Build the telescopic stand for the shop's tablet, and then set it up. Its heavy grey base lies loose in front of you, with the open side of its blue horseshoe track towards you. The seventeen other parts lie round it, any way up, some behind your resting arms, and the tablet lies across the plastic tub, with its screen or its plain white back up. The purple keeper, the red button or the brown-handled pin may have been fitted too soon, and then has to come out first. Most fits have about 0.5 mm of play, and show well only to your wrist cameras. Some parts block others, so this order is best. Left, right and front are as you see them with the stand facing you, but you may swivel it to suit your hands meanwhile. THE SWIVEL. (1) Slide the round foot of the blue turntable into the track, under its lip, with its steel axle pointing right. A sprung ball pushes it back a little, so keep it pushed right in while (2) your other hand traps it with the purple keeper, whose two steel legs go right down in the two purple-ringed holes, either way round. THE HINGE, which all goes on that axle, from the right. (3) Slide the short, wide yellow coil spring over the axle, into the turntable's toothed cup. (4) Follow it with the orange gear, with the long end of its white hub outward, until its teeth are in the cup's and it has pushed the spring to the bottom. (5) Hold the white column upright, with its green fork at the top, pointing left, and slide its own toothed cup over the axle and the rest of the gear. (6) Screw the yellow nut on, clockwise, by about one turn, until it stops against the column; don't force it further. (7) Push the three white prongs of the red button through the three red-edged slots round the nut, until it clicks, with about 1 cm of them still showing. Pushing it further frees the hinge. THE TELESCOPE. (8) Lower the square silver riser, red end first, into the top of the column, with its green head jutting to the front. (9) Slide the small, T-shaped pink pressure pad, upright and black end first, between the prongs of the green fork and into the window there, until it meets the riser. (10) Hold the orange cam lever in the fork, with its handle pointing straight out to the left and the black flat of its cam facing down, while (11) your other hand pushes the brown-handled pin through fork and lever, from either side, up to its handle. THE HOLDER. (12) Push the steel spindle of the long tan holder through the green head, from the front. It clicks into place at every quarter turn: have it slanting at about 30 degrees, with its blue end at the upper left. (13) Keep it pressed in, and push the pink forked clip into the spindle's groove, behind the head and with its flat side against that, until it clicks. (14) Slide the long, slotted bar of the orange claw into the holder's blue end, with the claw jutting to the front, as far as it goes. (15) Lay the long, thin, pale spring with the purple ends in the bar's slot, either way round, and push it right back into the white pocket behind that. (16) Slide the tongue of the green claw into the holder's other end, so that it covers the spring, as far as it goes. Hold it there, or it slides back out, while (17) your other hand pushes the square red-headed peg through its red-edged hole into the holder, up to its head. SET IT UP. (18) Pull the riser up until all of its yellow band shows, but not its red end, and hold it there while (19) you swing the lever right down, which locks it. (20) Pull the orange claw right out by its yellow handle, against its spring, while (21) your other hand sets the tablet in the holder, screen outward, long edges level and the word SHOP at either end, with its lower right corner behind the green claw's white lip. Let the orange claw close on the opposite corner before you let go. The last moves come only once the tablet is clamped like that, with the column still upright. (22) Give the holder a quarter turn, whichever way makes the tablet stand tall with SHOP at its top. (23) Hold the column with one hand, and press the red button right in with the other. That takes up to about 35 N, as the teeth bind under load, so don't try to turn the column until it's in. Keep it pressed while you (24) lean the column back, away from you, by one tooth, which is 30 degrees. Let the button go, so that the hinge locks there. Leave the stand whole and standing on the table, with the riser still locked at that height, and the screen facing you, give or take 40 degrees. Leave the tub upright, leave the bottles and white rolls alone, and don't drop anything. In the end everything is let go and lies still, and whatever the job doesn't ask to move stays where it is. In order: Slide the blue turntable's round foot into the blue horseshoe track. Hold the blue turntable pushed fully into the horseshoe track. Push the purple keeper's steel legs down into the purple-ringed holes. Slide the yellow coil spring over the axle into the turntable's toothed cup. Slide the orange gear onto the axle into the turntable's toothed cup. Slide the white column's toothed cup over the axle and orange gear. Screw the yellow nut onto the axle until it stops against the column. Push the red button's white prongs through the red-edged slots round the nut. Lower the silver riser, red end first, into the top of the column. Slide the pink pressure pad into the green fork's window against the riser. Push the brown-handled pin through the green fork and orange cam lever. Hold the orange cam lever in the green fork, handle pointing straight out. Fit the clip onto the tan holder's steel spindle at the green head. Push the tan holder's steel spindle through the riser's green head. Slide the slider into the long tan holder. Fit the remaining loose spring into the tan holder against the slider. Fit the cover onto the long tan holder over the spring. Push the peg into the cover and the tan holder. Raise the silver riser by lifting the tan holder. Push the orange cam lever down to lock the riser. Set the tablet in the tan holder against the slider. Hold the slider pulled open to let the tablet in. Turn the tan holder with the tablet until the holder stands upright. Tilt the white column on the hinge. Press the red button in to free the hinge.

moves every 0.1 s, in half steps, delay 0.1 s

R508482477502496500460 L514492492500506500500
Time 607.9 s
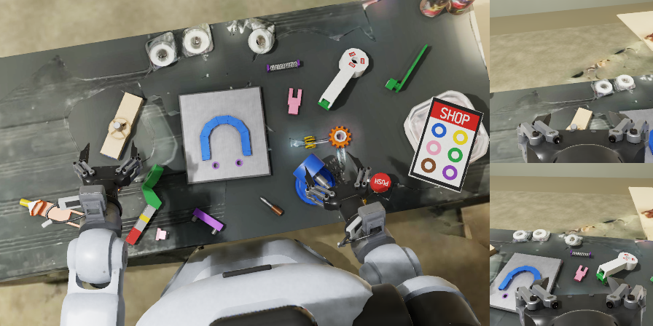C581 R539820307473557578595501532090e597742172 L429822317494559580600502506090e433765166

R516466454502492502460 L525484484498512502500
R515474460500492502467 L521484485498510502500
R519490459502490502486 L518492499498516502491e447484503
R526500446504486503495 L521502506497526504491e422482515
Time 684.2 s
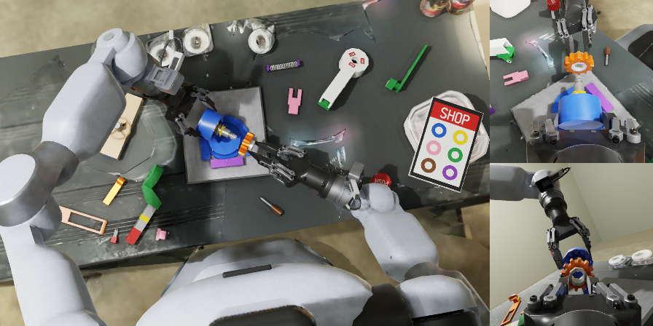C581 R501845318411500545542540582027e585777229 L479847330552581473454500411064e413744274

R486500510 L501500504
R488500508 L501500504
R495500503 L501500504
L501500504
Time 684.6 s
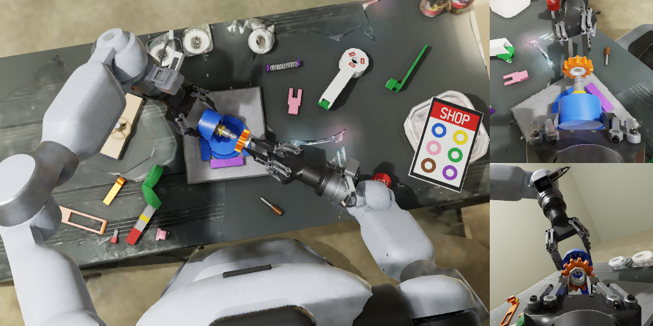C581 R499845320411500545542540582027e583777230 L479847330552581473454500411064e413744274

L501500504
L501500504
L501500504
L501500504
L501500504
L501500504
L501500504
L501500504
L501500504
L501500504
L501500504
R489498506 L501500504
R478498512 L501500504
R473496514 L501500504
R476498510 L501500504
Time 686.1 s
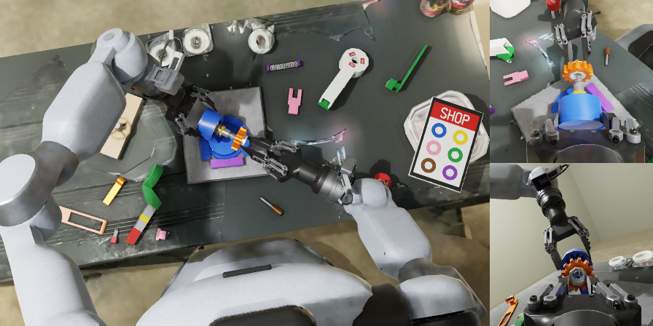C581 R497845321411501545542540582027e583778231 L479847330552581473454500411064e413744274

R485500506 L501500504
R487500504 L501500504
R491500505 L499500504
R493500505 L499500504
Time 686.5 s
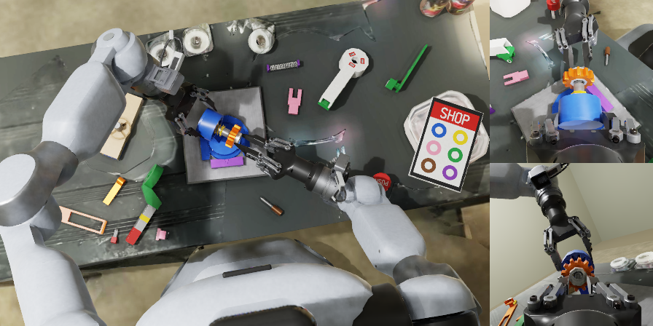C581 R493845323411501545542540582027e581778232 L479847330552581473454500411064e413744274

R493500503 L501500504
R491500503 L501500504
R487500504
R485500507
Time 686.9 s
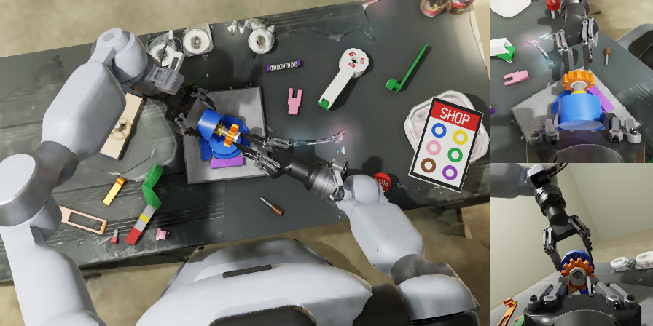C581 R492845323411501545542540581027e580778233 L479847330552581473454500411064e413744274

R484500509
R491500507
R498500502
hold
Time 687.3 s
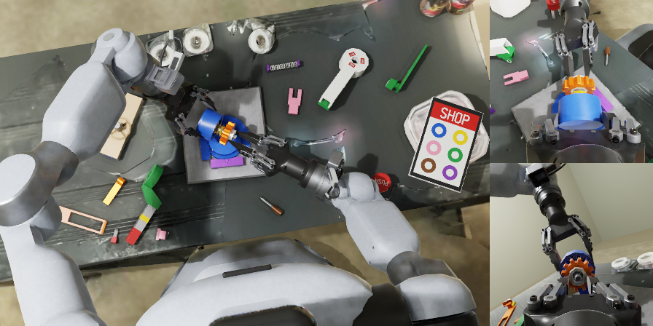C581 R491845324411501545542540582027e579779234 L479847330552581473454500411064e413744274

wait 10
R491500505500502502490
R482498509
R484498509
R489498506
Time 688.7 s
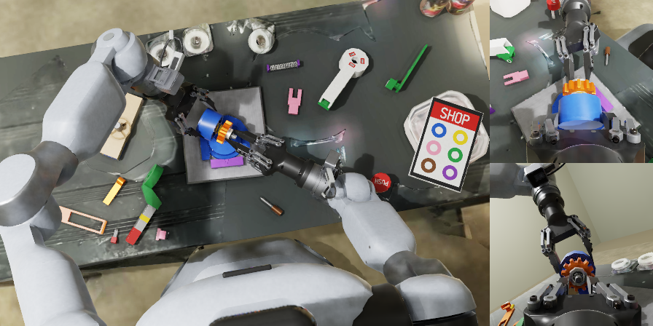C581 R489845325411500546542541581027e577779235 L479847330552581473454500411064e413744274

R489500506
R489500506
R491498505
R493498505
